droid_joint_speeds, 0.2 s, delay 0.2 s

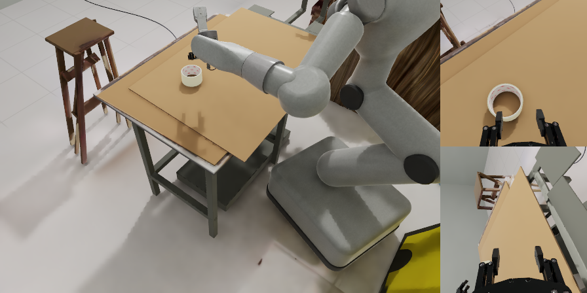R joints 33 40 -27 -72 122 47 -16, 592 -186 156, 57 70 -42, -10 -45 -89, 51. L joints 47 64 -43 -97 -49 29 -36, 399 492 168, 72 -25 -65, -34 -94 -1, 49. Camera -532 996 913, 54 -34 -77, -54 -84 0

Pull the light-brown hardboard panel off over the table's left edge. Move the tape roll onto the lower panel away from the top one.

[0.06, -0.15, -0.05, 0.23, -0.02, 0.00, 0.03, 0.36, -0.20, 0.21, 0.35, 0.24, -0.14, -0.11, 0.09, 0.39]
